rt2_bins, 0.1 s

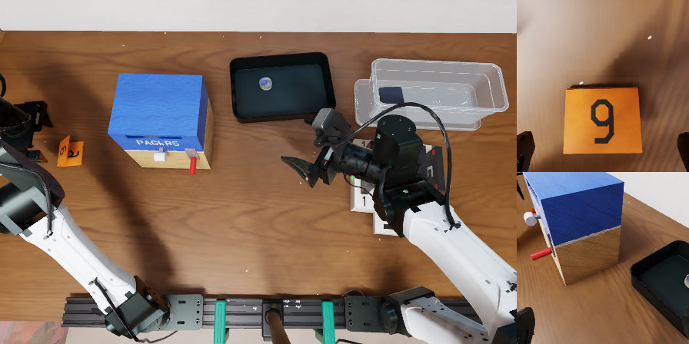R 324 -43 205, 47 83 -31, 87 -50 0, 91. L 376 543 74, 1 -4 -100, 100 7 0, 90. Camera 62 33 786, 32 0 -95, 1 -100 0

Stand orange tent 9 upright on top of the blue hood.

0 128 128 128 128 128 128 1 126 128 127 129 126 130 0
